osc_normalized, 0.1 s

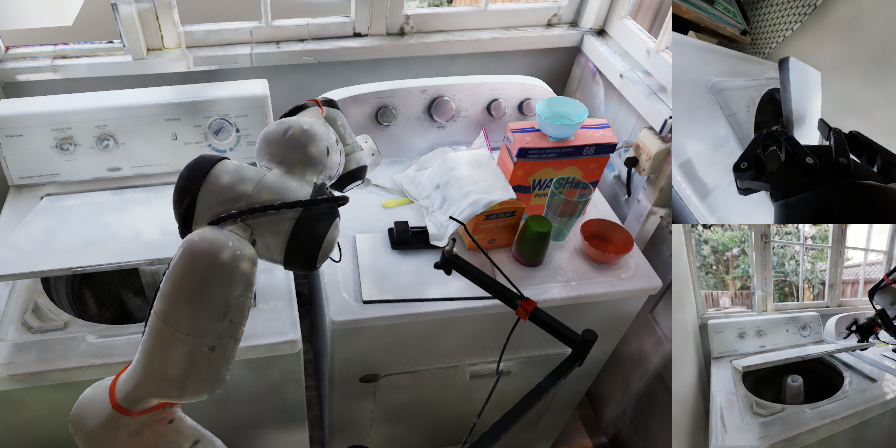R 520 -85 118, -18 91 -36, 43 41 81, 57. Camera -328 -174 973, 69 -11 -71, -16 -99 1

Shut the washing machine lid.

[-0.031, 0.002, -0.079, -0.022, -0.064, 0.006, -0.38]
